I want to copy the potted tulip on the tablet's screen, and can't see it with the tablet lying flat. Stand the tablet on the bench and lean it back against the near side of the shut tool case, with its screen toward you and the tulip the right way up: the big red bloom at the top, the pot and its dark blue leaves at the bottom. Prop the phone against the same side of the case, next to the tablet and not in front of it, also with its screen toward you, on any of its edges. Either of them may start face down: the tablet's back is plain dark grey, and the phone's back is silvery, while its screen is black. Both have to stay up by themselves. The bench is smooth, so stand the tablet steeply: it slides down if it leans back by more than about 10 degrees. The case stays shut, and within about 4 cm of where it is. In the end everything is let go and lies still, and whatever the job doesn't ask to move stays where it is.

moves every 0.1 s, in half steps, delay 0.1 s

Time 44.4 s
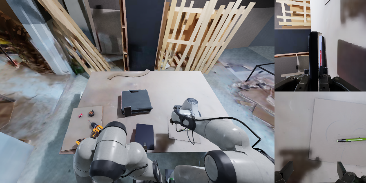C548 R593735360501600499600499496088e583603260 L517743322509525596496597475014e473616280

hold
hold
L504500497
L504500497
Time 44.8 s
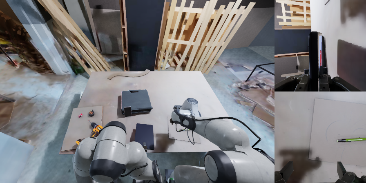C548 R593735360501600499600499496088e583603260 L517744322509525596496597475014e473616281

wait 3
L503492508496498501490
L502486516490498499490
L504472528482498500490
L505454540478498501490
L503434550476498499490
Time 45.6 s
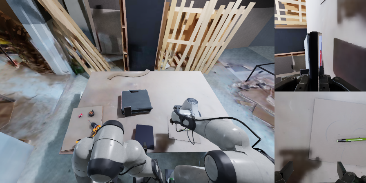C548 R593735360501600499600499496088e583603260 L518745324507533594496595468014e468614280

L499422555476498499490
L495416555474496499490
L495418555473496497490
L497422557471496498490
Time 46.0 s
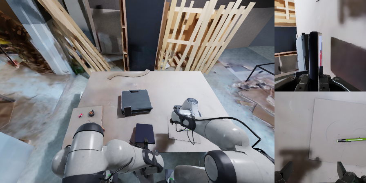C548 R593735360501600499600499496088e583603260 L519739331505547588495588453014e452607271

L499428557469496496490
L501436556469496496490
L503442556469496496490
L507446556469496496490
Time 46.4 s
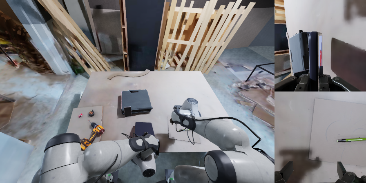C548 R593735360501600499600499496088e583603260 L517731340502561579496579439014e440604262

L513448555467496496490
L520448558469498494490
L524448561471498494490
L525450563471498494490
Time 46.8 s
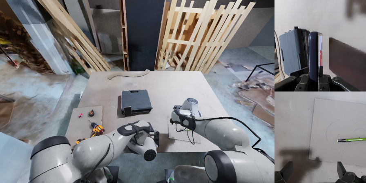C548 R593735360501600499600499496088e583603260 L516726347499574567497567426014e435604260

L523452564471498494490
L525454567471498494490
L525456569469498494490
L530462573467498494490
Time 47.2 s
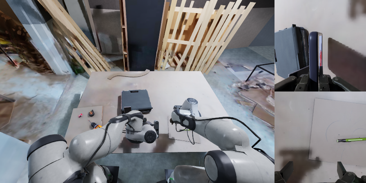C548 R593735360501600499600499496088e583603260 L515720355498584555499555416014e433604262

L531468579465496495490
L530476591461494497490
L531482599457494498490
L531488611457494498490
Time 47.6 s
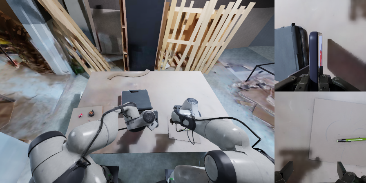C548 R593735360501600499600499496088e583603260 L514715364499592539502539408014e434604267

L532492617457494498490
L534498600467494496490
L532504605469494496490
L528506605469492496490
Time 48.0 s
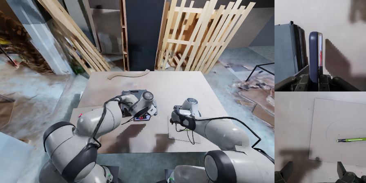C548 R593735360501600499600499496088e583603260 L514712376499598520505520402014e440605278

L521506596471494498490
L517508599475494497490
L517510595479494497490
L515512585481494496490
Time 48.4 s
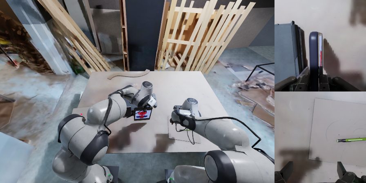C548 R593735360501600499600499496088e583603260 L515712386500600507508507401014e447608289

L515512571486494498490
L514510563488494498490
L514510557488494498490
L511510551490496497490
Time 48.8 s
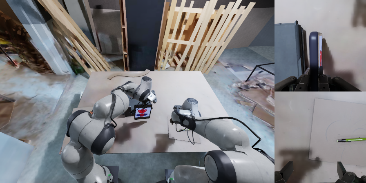C548 R593735360501600499600499496088e583603260 L516713393500600500510500400014e451611296

L509510551490496497490
L508510547492496497490
L508512547492496497490
L508512547492496497490
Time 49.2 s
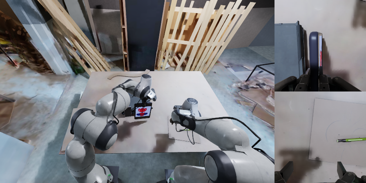C548 R593735360501600499600499496088e583603260 L516713396500600496511496401014e453613300

L508512543492496497490
L507512537494496497490
L506512533496496499490
L508510527
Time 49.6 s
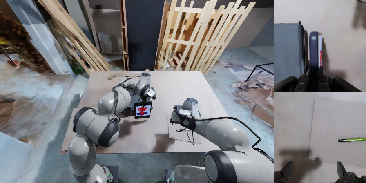C548 R593735360501600499600499496088e583603260 L516713398501600494511494401014e454615303

L507510525
L507510525
L507510525
L507510525
L507510525
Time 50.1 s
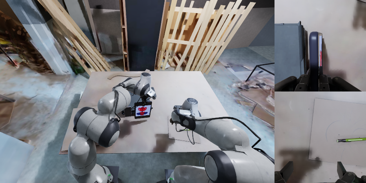C548 R593735360501600499600499496088e583603260 L516713399501600493512493401014e454615303

L507510523
L507506519
L506502511
L504496503
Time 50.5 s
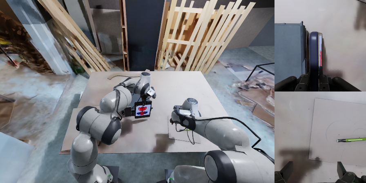C548 R593735360501600499600499496088e583603260 L516715402501600492513492401014e455617306

L504492499
L502492500
L500494498
hold
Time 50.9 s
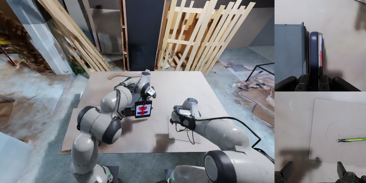C548 R593735360501600499600499496088e583603260 L517715402501600492513492401014e456618306

hold
hold
hold
hold
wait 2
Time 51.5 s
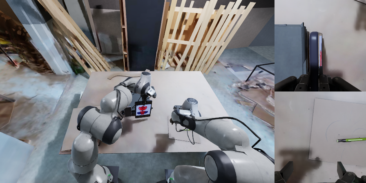C548 R593735360501600499600499496088e583603260 L517714402501600492513492401014e456618306

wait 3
L497506508
L495510521
L494516533
L494522545
L497526555
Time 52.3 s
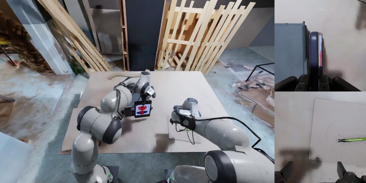C548 R593735360501600499600499496088e583603260 L515715403501600492513492401014e456618307

L500528563
L502530564
L502528562498500498490
L503526554
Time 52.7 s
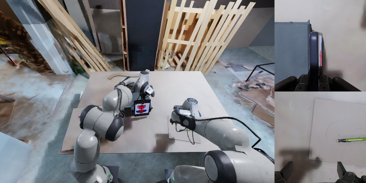C548 R593735360501600499600499496088e583603260 L514718409501600493513493401014e457621310

L502522546
L503520538
L504520530
L505520524
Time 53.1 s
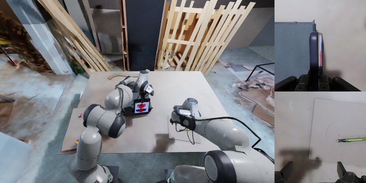C548 R593735360501600499600499496088e583603260 L514720414501600492512492401014e459624314

L505520520
L504520518
L504520518
L504520518
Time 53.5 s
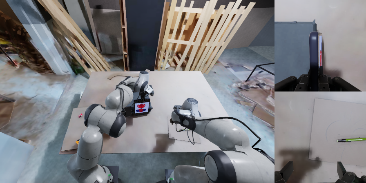C548 R593735360501600499600499496088e583603260 L514722414501600492512492401014e459625315

L504522518
L505522520
L505524520
L505520520
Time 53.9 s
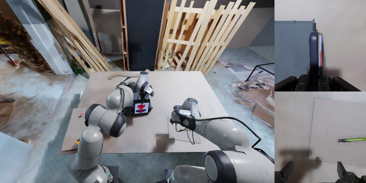C548 R593735360501600499600499496088e583603260 L514724414500600491512491401014e459625316

L507518519
L507514519
L507512519
L507510519
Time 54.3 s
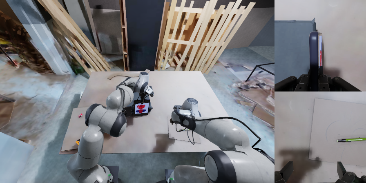C548 R593735360501600499600499496088e583603260 L514725414500600491512491401014e460626316

L507510519
L507510519
L507510519
L507510519
L506510517
L504508514
L503506508
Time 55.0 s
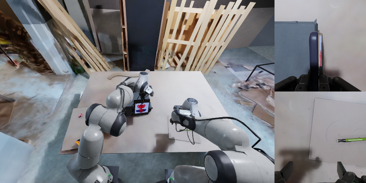C548 R593735360501600499600499496088e583603260 L514725415501600491513491401014e459626317

L503506506
L503506504
L503506504
L503506504
L503506504
L503506504
L501506504
L501506504
L501506504
L501506504
L501506504
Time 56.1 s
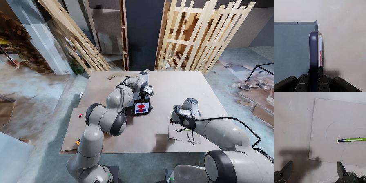C548 R593735360501600499600499496088e583603260 L514725416502600491512491401014e459627318

L500504502
L500502502
L500502502500500500539
L500502502500500500539
L500502502500500500539
L498504498500500500528
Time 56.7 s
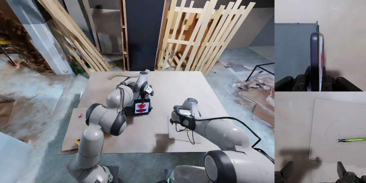C548 R593735360500600499600499496088e583603260 L515725417502600492512492401031e459627318

L495508493498500502515
L495508491
L495506491
L495504491
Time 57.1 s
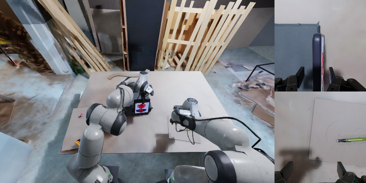C548 R593735360500600499600499496088e583603260 L515725417503600492512492401053e459628318

L495504491
L494504489
L494504489
L494504489
L494504489
L493486491
L493468493
L493438495
L491414495
L485396490
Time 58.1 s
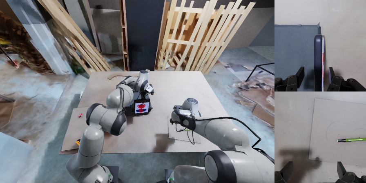C548 R593735360500600499600499496088e583603260 L516721418503600492512492401053e459627318

L478388483
L460410457
L445434433
L435458418
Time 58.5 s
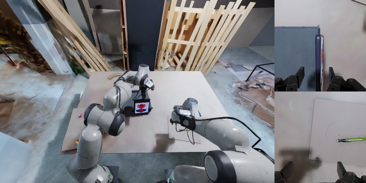C548 R593735360500600499600499496088e583603260 L514707418504600492512492401053e457625316

L427476405
L429484407
L434488414
L446492430
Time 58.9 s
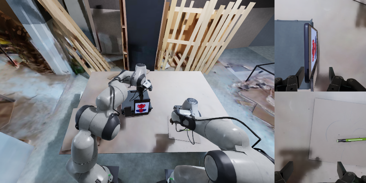C548 R593735360500600499600499496088e583603260 L508702409504599490513490401053e452618309

L452494442
L457496449
L460498455
L462498459504502503500
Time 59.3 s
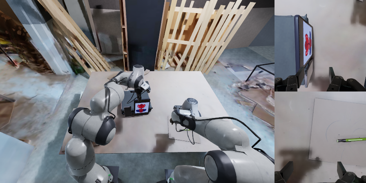C548 R593735360500600499600499496088e583603260 L504701403504599490513490401053e449614303

L463498463504502503500
L467498466503502506500
L467496466503502506500
L467496466503502506500
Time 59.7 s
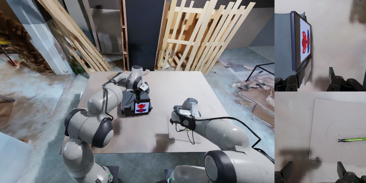C548 R593735360500600499600499496088e583603260 L502701401504599490513490401053e447612300

L468496468503502506500
L470496470503502506500
L471498476505502505500
L473498477505502505500
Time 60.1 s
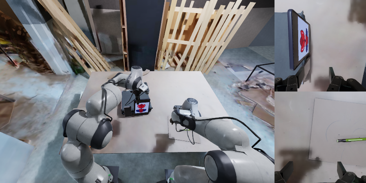C548 R593735360500600499600499496088e583603260 L501701399504599490513490401053e447611298

L475500479505502505500
L475500481503502506500
L475500481503502506500
L475498481503502506500
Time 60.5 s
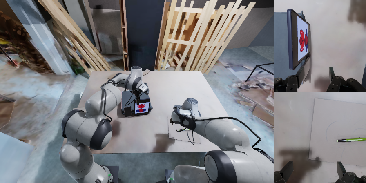C548 R593735360500600499600499496088e583603260 L501700398504599490513490401053e446611298

L475498481503502506500
L475498481503502506500
L475498481503502506500
L475498481503502506500
L476498483503502506500
L482500486
L489500493
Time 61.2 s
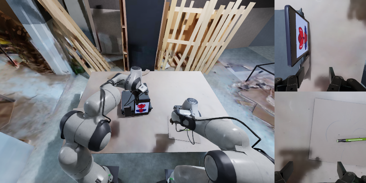C548 R593735360500600499600499496088e583603260 L499700397502600491513490401053e445610296

L496502499
L501504504
L503506506
L503506506
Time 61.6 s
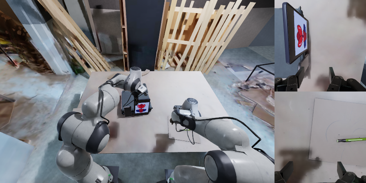C548 R593735360500600499600499496088e583603260 L498700395502600491513491401053e444609294

L503504506
L501504508
L501502508
L501502508
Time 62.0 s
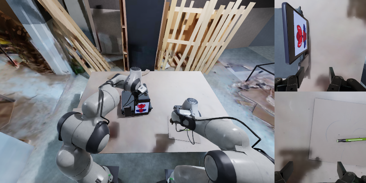C548 R593735360500600499600499496088e583603260 L498700395502600491513491401053e444609294

L503502508
L503502508
L503502508
L503502508
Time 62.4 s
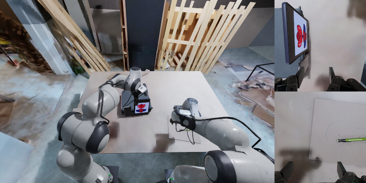C548 R593735360500600499600499496088e583603260 L498700395502600491513491401053e444609294

L503502508
L503504506
L503504506
L503504506
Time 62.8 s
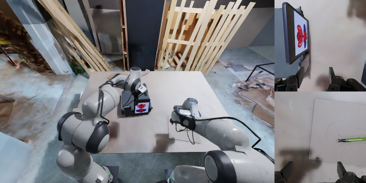C548 R593735360500600499600499496088e583603260 L498700396502600491513491401053e444609294

L503504506
L503504506
L503504506
L503504506
done
